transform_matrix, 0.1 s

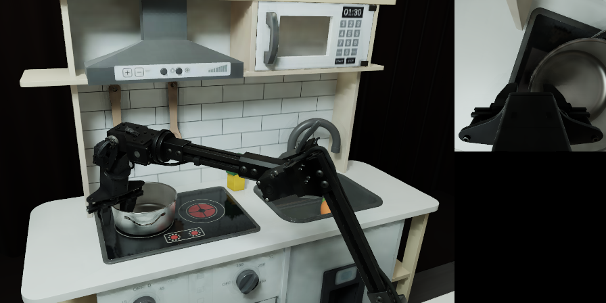R 370 278 157, 29 7 -95, 28 -96 2, 28. Camera -228 362 497, 84 -41 -36, -43 -90 2
matrix: 0.915 0.277 0.294 0.370 0.269 -0.961 0.069 0.278 0.302 0.016 -0.953 0.157; gripper: 0.028

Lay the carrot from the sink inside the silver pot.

matrix: 0.910 0.289 0.297 0.369 0.280 -0.957 0.075 0.279 0.306 0.015 -0.952 0.165
